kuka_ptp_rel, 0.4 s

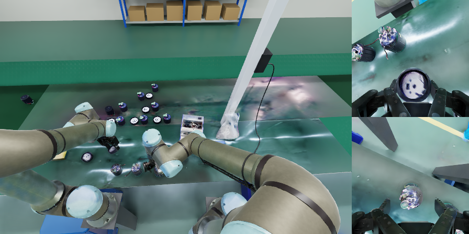R joints 130 -94 132 -129 -91 11, 202 37 91, 0 0 -100, -50 87 0, 87. L joints 87 -88 133 -121 -110 14, 322 331 54, -26 -32 -91, 19 91 -37, 66. Camera -120 -63 926, 63 2 -77, 4 -100 1

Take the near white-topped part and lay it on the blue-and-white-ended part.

R: GRIP(87.6)
L: PTP_REL {A1 1.51, A2 0.44, A3 -1.59, A4 3.00, A5 -2.36, A6 2.30}
L: GRIP(47.9)
